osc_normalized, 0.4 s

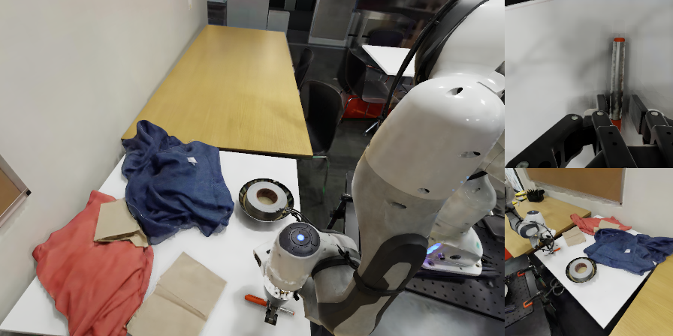R 363 265 13, 0 0 -100, 0 100 0, 28. Camera 404 521 734, 16 -72 -68, -95 -29 9

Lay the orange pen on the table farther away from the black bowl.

[-0.003, 0.000, 0.166, 0.000, 0.000, 0.000, 0.32]
